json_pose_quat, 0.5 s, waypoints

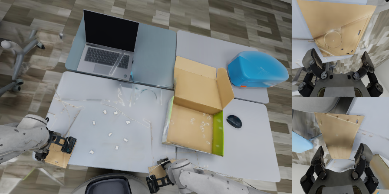R 226 -253 10, -1 0 -100, 96 27 0, 99. L 366 295 14, -17 4 -98, -95 24 18, 126. Camera 301 2 852, 36 -20 -91, -7 -98 19
{"right": {"position": [0.226, -0.253, 0.010], "rotation": [0.004, -0.603, -0.798, 0.000], "gripper": 0.099}, "left": {"position": [0.366, 0.295, 0.014], "rotation": [0.055, 0.614, -0.784, -0.071], "gripper": 0.126}}

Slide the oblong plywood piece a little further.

{"right": {"position": [0.226, -0.253, 0.009], "rotation": [0.003, -0.603, -0.797, 0.000], "gripper": 0.100}, "left": {"position": [0.369, 0.297, 0.007], "rotation": [0.052, 0.613, -0.785, -0.071]}}
